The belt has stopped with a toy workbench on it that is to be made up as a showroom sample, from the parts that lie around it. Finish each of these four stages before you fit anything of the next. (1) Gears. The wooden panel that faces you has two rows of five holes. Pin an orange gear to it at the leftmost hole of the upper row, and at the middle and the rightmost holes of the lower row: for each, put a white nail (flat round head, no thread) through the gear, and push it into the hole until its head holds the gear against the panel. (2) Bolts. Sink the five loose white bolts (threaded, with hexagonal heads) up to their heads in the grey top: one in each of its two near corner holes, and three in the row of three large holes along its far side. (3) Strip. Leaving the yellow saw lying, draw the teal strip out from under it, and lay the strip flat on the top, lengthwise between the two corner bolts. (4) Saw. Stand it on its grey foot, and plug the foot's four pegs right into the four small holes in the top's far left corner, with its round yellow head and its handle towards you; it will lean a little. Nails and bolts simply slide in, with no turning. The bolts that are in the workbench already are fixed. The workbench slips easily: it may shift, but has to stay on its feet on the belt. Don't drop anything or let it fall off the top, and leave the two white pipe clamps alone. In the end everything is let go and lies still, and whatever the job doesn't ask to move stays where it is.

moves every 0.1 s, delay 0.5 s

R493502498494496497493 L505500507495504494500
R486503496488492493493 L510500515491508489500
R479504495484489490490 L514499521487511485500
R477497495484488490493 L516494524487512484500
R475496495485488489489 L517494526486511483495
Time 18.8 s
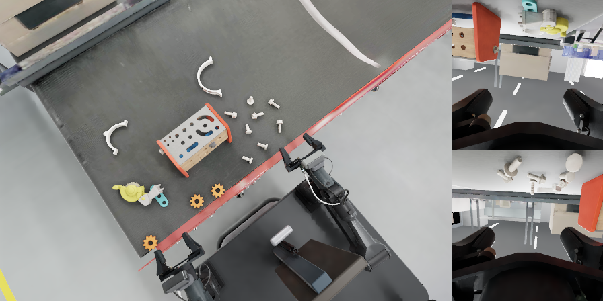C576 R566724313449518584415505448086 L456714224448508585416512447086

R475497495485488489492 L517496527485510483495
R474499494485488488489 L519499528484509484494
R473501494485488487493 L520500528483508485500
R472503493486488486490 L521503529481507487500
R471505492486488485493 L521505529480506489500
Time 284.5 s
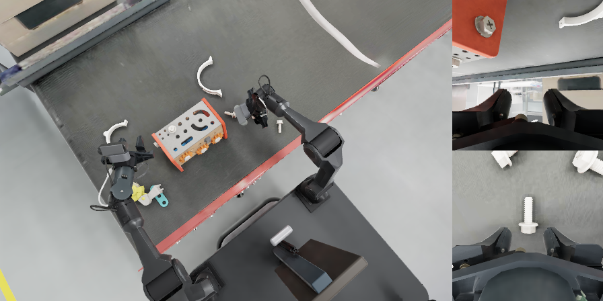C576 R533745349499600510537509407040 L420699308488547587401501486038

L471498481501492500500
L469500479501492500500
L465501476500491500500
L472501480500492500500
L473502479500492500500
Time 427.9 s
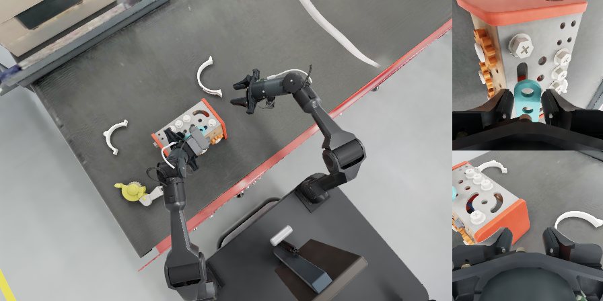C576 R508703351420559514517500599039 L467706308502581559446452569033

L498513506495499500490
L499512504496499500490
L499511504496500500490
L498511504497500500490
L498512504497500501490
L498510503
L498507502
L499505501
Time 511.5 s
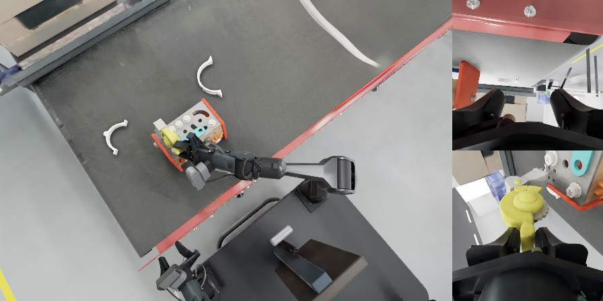C576 R464683296413539530522585453017 L453728215443549565428508431054

R500506500 L484490505498499510500
R500506500 L484490505497500511500
R500506500 L484490505497500511500
R500505500 L484490505498499510500
R500504500 L484490505498499510500
R500504500 L484491505498499510500
R500504500 L484490504498499510500
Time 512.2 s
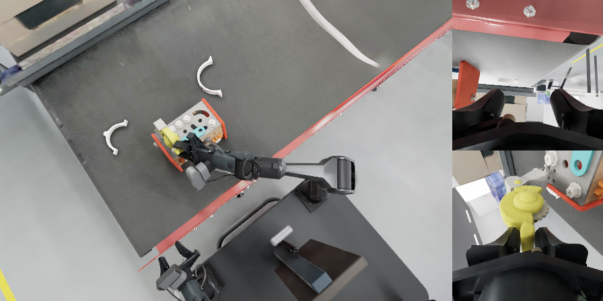C576 R464683296413539530522585453017 L453728215443549566428508431054

R500505501 L483490504498499510500
R500507501500500498490 L483491504498499510500
R499506501 L483491504498499510500
R499504501 L483491504498499510500
R499504501 L483490504498498510500
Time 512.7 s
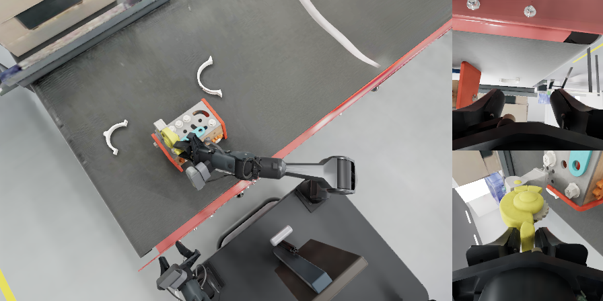C576 R464684296413540530523585452017 L453728215443549566427507432054

R499504501 L483490504498498510500
R499504501 L483491504498499510500
R499504501 L483491504498499510500
R499504501 L483490504498499510500
R499504501 L483491504498498510500
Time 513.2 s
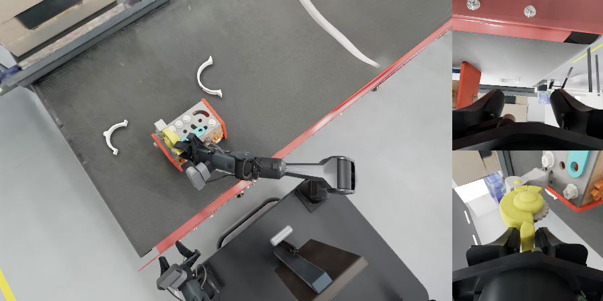C576 R464685296413540530523585453017 L453728215443549566427507432054

R499504501 L482490503498498510500
R499504501 L483490504498498510500
R499504501 L483491504498499510500
R500503501 L483491504498499510500
R500503501 L483491503498499510500
R499503501 L483491503498498510500
R500506501 L482491503498498510500
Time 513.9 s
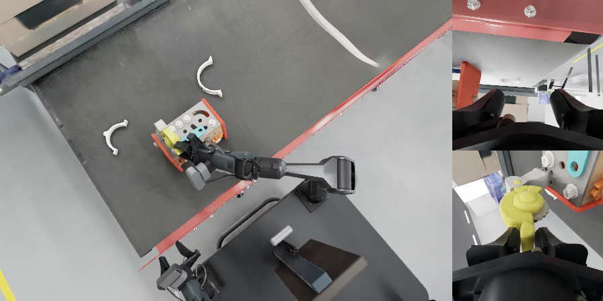C576 R464685296413540529523585453017 L453728215443549566427507432054

R501508501 L482491503498498510500
R501509500 L483491504498498510500
R501508500 L483491504498499510500
R503508500 L483491504498499510500
R505509500 L482491503498498510500
R503509500498501497490 L482491503498498509500
R500510501498501495490 L482491503498498509500
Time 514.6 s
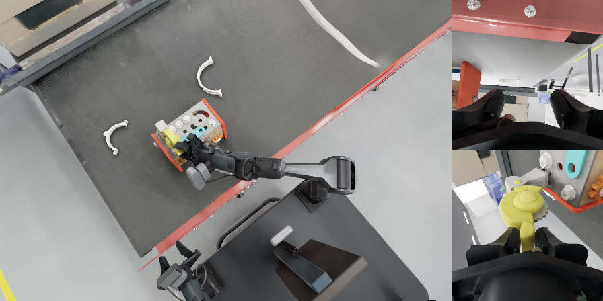C576 R464686296414541529524585453017 L453728215443549566427507432054

R498509502498502493490 L482491503498498509500
R496508503498502492490 L482490503498498510500
R495509503498502491490 L482491503498498510500
R495510502498501491490 L482491503498498510500
R495511502498501491490 L482491503498498510500
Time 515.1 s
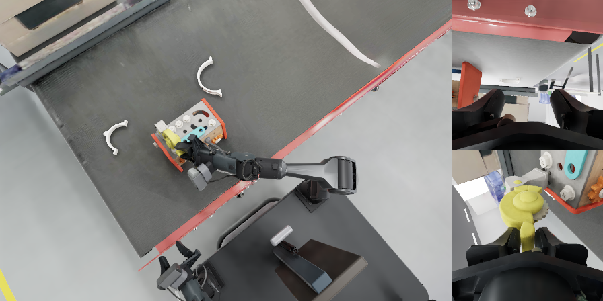C576 R464686295413540529524586454017 L453728215443549566427507432054

R494511501498501491490 L482491503498498510500
R494511502498501492490 L482491503498498510500
R494512502498501492490 L482491503498498510500
R494512501498501491490 L482491503498498510500
R495512501497501491490 L483491503498499510500
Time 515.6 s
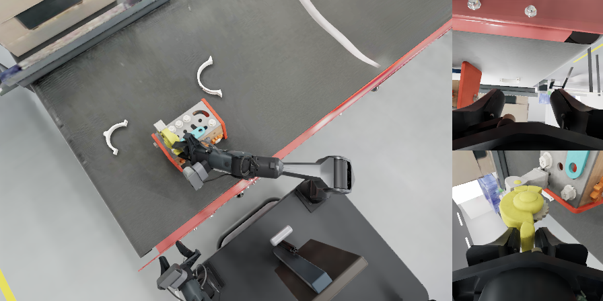C576 R463685296416545529529583453017 L453728215443549566427507432054

R497513500497501493490 L483491503498499510500
R499513500498501494490 L483491503498498509500
R500514500498501495490 L482491503498498509500
R500514500498501496490 L482491503498498510500
R501514500498501496490 L483491503498498510500
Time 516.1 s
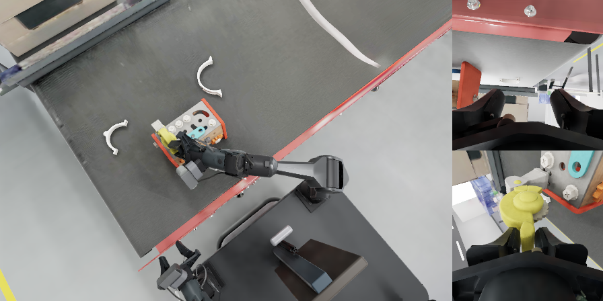C576 R460684296419551529534581453017 L453728215443549566427507432054

R501514500498501496490 L483491503498499510500
R501514500498501496490 L482491503498499510500
R501514500498501496490 L482491503498498510500
R501514500498501496490 L483491503498498510500
R501513500498501496490 L483491504498499510500
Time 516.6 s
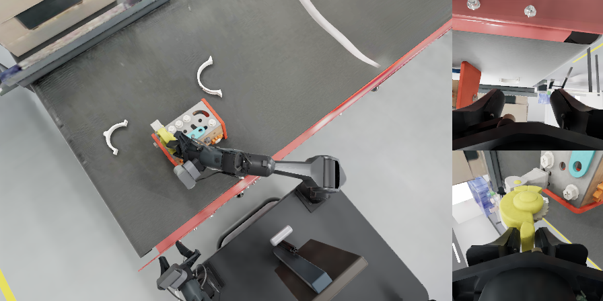C576 R459684296420553528536580453017 L453728215443549566427507432054

R501513500498501496490 L483491504498499510500
R501512500498501497490 L483491504498499510500
R501512500498501497490 L483491504498499509500
R501512500498501497490 L483491504498499509500
R501512500498501497490 L483490504498499510500
R501512500498501497490 L483491504498499510500
R501511500498501497490 L483491504498499510500
R501511500498501497490 L483491504498499510500
R501509500498501497490 L483490504498499510500
R501509500498501497490 L483490504498499510500
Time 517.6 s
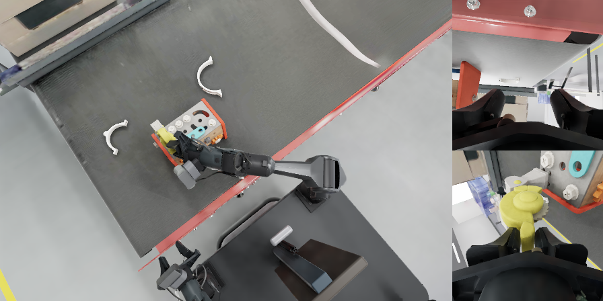C576 R459684296420553528536580453017 L453728215443549566427507432054

R501509500498501497490 L483491504498499510500
R501509501498501497490 L483491504498499510500
R501509501499501497490 L484490504498499510500
R501508500499501497490 L484490505498499510500
R501509500499501497490 L484491505498500510500
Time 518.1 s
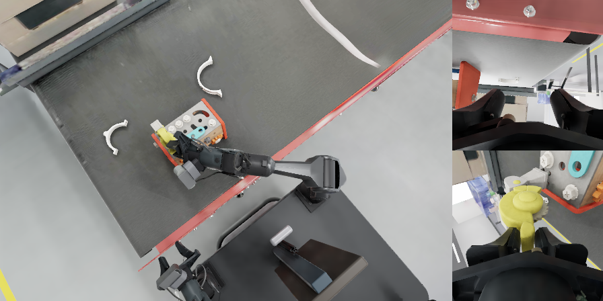C576 R459684296420553528536580453017 L453728215443549565428507431054

R501508501499501497490 L484490505498499510500
R501508501499501497490 L484491504498499510500
R501508500499501497490 L483491504498499510500
R501508501499501497490 L483490504498499510500
R501508501499501497490 L483490504498499510500
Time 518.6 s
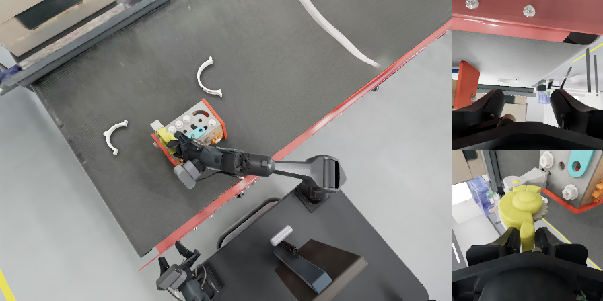C576 R459685296420553528536580453017 L453728215443549565428507431054

R501504500 L483491504498499510500
R501500500 L483490504498499510500
R501496500499500498490 L483490504498499510500
R501493500 L483491504498499510500
R501490500501499499490 L483490504498499510500
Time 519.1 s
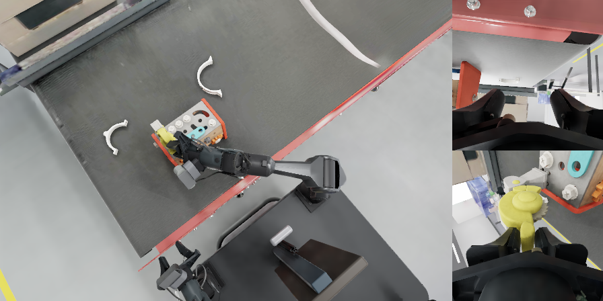C576 R459685296420553528536580452017 L453728215443549566427507432054

R501486500 L484491504498499510500
R501487500 L484490505498499510500
R501488501 L484491505498500510500
R501488501 L484491505498499510500
R501489501501500503490 L484490504498499510500
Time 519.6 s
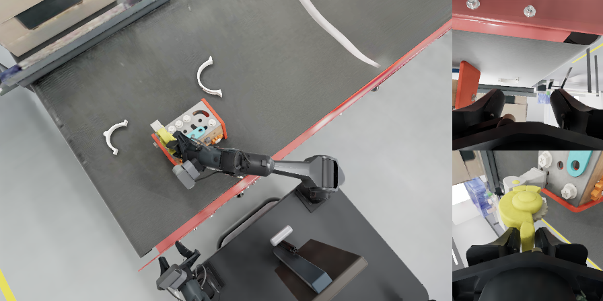C576 R459684296421555528538579451017 L453728215443549565428507431054

R501488500502500503490 L484490504498499510500
R501489501501500503490 L484490504498499510500
R501489501501500503490 L483491504498499510500
R501488500502500503490 L483490504498499510500
R501488500502500503490 L483490504498499510500
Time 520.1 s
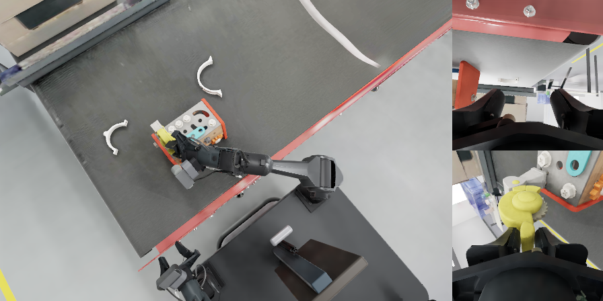C576 R459684296422557527540578451017 L453728215443549565428507431054

R501488500501500503490 L483491504498499510500
R501489500501500503490 L483491504498499510500
R501489501502500503490 L483491504498499510500
R501489501502500503490 L483490504498499510500
R501489500501500503490 L483490504498499510500
R501488500502499503490 L484490504498499510500
R501487500502499503490 L484491505498500510500
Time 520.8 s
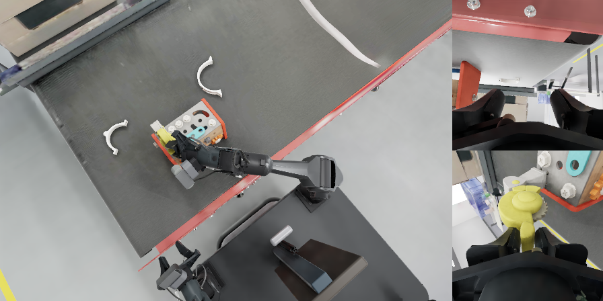C576 R459684296422557527540578451017 L453728215443549566428507432054

R502486501502500503490 L484491505498500510500
R502487501502499503490 L484490505498500510500
R502487500502499503490 L484490504497499511500
R501487500502499503490 L484490505497499511500
R501487501502500503490 L484491505497499510500
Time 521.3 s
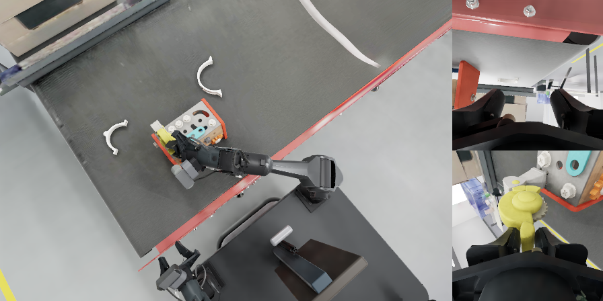C576 R459684296422557527539578451017 L453728215443549565428508431054

R502486501502500503490 L484491505498499510500
R502487501501500503490 L484490504498499510500
R502487500501500503490 L483490504498499510500
R501487500502500503490 L483491504498499510500
R501487501502500503490 L483491504498499510500
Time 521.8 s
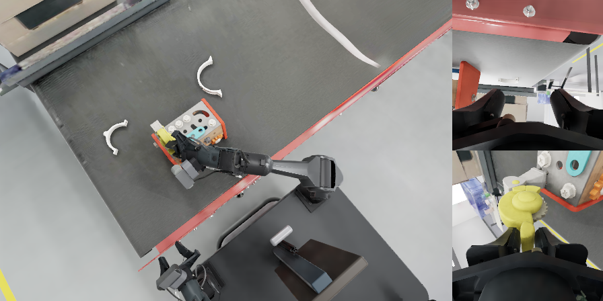C576 R459684296422557527540578451017 L453728215443549566428507431054

R502486500502500503490 L483491504498498510500
R502486500502500503490 L482491503498498510500
R501487501502500503490 L482491503498498510500
R502487501502500503490 L483490503498498510500
R502486500502500503490 L483491504498499510500
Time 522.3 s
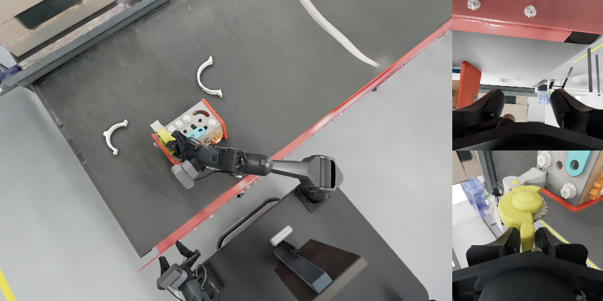C576 R459684296422557527540578451017 L453728215443549566427507432054

R501487500502499503490 L483491504498499510500
R501487501502499503490 L483491503498498510500
R501487501502500503490 L482491503498498509500
R502487501502500503490 L482491503498498509500
R501488501502500503490 L482491503498498509500
R501488500502500503490 L483491503498498509500
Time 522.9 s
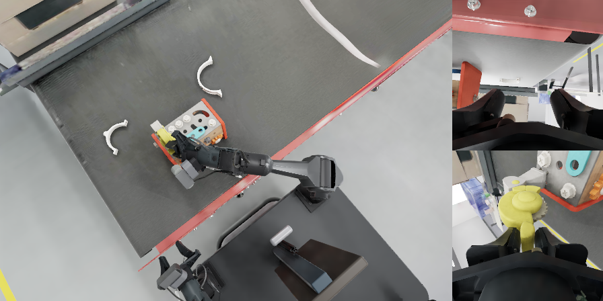C576 R459684296422557527540578451017 L453728215443549566427507432054

R501488501502500503490 L482491503498498510500
R501488500502500503490 L482491503498498510500
R501488500502499503490 L482491503498498510500
R501488501502499503490 L482491503498498510500
R501488500502499503490 L482491503498498510500
R501488501502499503490 L482491503498498509500
R501488501502500503490 L483491503498498509500
R501488501502500503490 L483491503498498509500
R501488500502500503490 L482491503498498509500
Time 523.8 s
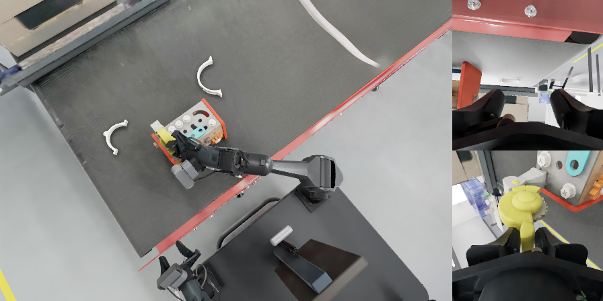C576 R459684296422557527539578451017 L453728215443549566427507432054

R501488500502500503490 L482491503498498510500
R501488500502499503490 L482491503498498510500
R501488501502499503490 L482491503498498510500
R501488500502499503490 L482491503498498509500
R501488501502499503490 L482491503498498509500
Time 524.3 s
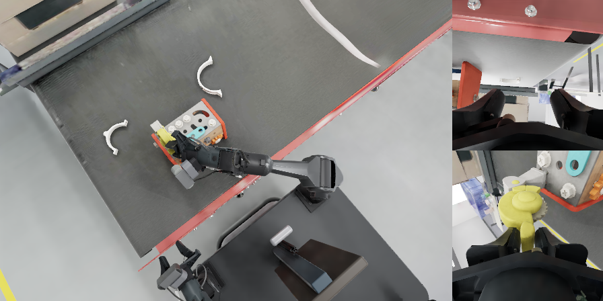C576 R459684296422557527540578451017 L453728215443549566427507432054

R501488501502499503490 L482491503498498509500
R501487501502499503490 L482491503498498509500
R502486501502500503490 L482491503498498510500
R502486501502500503490 L482491503498498510500
R502486501502500503490 L482491502498498510500
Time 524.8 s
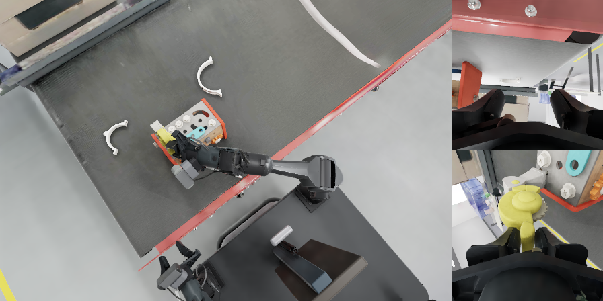C576 R459684296422557527539578451017 L453728215443549566427507432054

R501486501502500503490 L482491502498498510500
R502486501501500503490 L482491503498498509500
R502486501501500503490 L482491503498498509500
R501486501502500503490 L482491503498498510500
R501486501502500503490 L482491503498498510500
R502486501502500503490 L482491503498498510500
R502486501502500503490 L482491503498498510500
R501486501502500503490 L482491503498498510500
R501486501502500503490 L482491503498498510500
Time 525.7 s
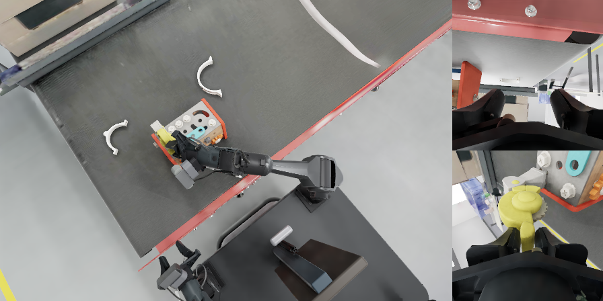C576 R459684296422557527540577451017 L453728215443549566427507432054

R502486501502500503490 L482491503498498510500
R501486501502500503490 L482491503498498510500
R501486501502500503490 L482491503498498509500
R502486501502500503490 L482491503498498509500
R501486501502500503490 L482491503498498509500
R501487501502500503490 L482491503498498509500
R501487501502500503490 L482491502498498510500
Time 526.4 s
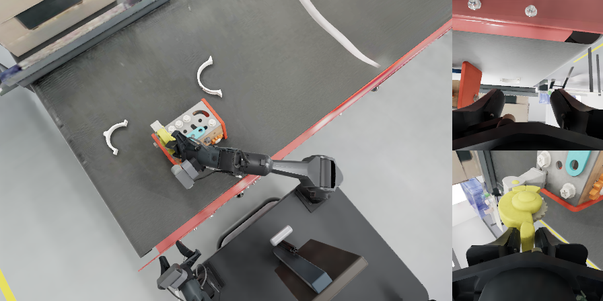C576 R459684296422557527540577451017 L453728215443549566427507432054

R501487501502500503490 L481491502498498510500
R501487501502500503490 L482491502498498510500
R501488501502500503490 L482491503498498509500
R501488501502500503490 L482491503498498509500
R501489500 L482491503498498510500
R501490500 L483491503498499510500
R501490500502499502490 L483491504498499510500
R501489500502499502490 L483491504498499510500
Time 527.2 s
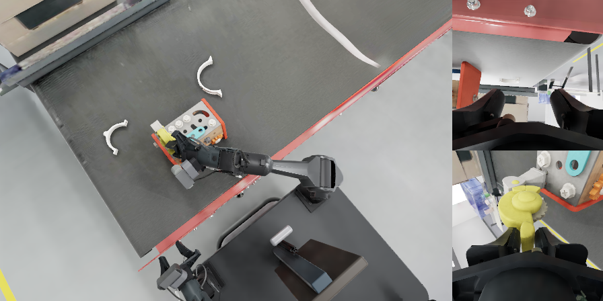C576 R459684296422557527540577451017 L453728215443549566427507432054

R501490501502499502490 L483491503498499510500
R501489500502499502490 L482490503498499510500
R501489500502499502490 L482491503498499510500
R501489501502499502490 L483491504498499510500
R501489501502499502490 L483490504498499510500
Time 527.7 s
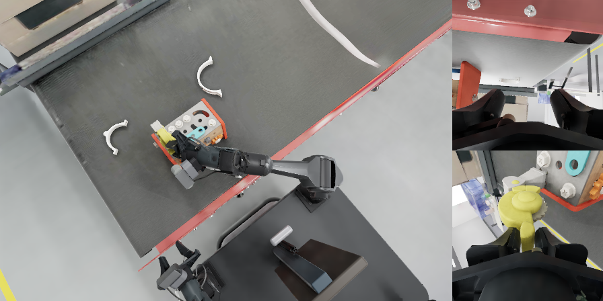C576 R459684296422557527539577450017 L453728215443549566427507432054

R501487501503499503490 L484490505498499510500
R501486501503499503490 L484491505498499510500
R501486501503499503490 L484490505498499510500
R501486501503499503490 L484490505498499510500
R501486501503499503490 L483491504498499510500
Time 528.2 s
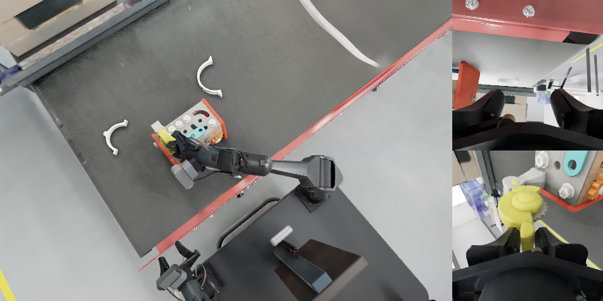C576 R459685296423558527540577450017 L453728215443549565428507431054

R501486501503499503490 L483491504498499510500
R501485501503499503490 L483491504498499510500
R501485501502499503490 L483491504498499510500
R501485500502499503490 L483491504498499510500
R501486501503499503490 L483491504498499510500
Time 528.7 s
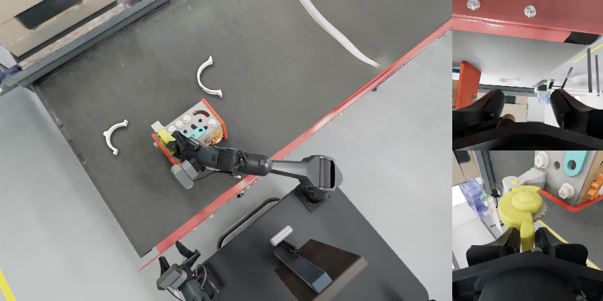C576 R459685296423558527540577450017 L453728215443549566427507432054

R500487501502499503490 L483490504498499510500
R500487501502499503490 L483490504498499510500
R500487500503498503490 L483491504498499510500
R500488501502499503490 L483490504498499510500
R500488501502499503490 L483490504498499510500
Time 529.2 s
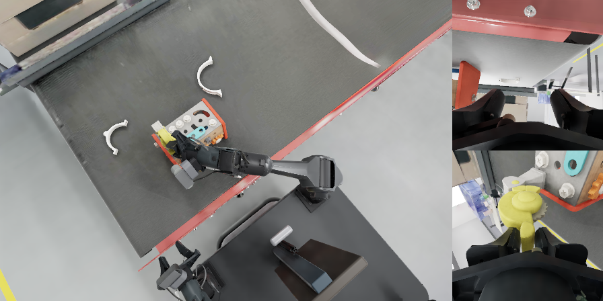C576 R459684296423558527540576449017 L453728215443549566427507432054

R500488501502499504490 L484491504498499510500
R500488501502499504490 L484490505498500510500
R500488501502499504490 L484490505498500510500
R500488501502499504490 L484490505498500510500
R500488501502499503490 L484490504497499511500
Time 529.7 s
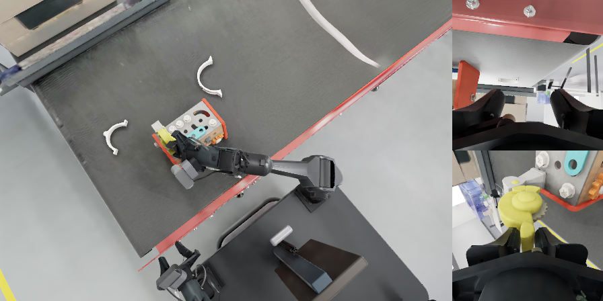C576 R459684296423558527540577450017 L453728215443549565428508431054

R500488501502499503490 L484491504497499511500
R500488501502499504490 L484491505497499510500
R500488501502499504490 L484490505498499510500
R500488501502499504490 L484490504498499510500
R500488501502499503490 L483491504498499510500
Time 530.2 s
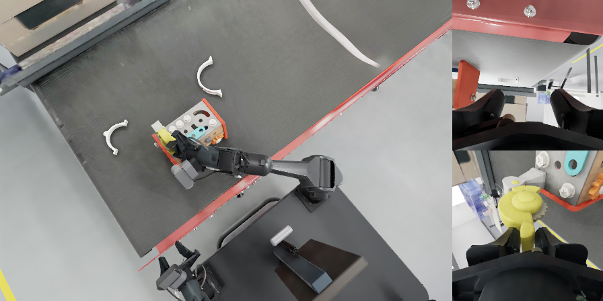C576 R459684296423558527540577450017 L453728215443549566428508431054

R500489501502499503490 L483491504498499510500
R500489501502499504490 L483491504498499510500
R500489501502499504490 L483491504498499510500
R500490501502499503490 L483491503498498510500
R500489501502499504490 L483490503498498510500
